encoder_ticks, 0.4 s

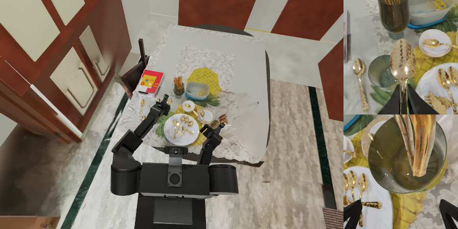R joints -2 -10 -11 -119 0 -24 81, 373 -239 119, 60 -3 -80, -52 -78 -36, 99. L joints 34 -17 -40 90 30 11 -58, 549 61 156, 67 -34 -66, -46 -89 -1, 9. Camera -132 13 1248, 49 1 -87, 4 -100 1
2026,1929,1925,699,2047,1772,2971,99,2431,1855,1598,3074,2394,2178,1390,9

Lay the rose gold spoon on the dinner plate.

2026,1929,1925,699,2047,1772,2971,99,2390,1924,1553,3088,2286,2298,1351,0
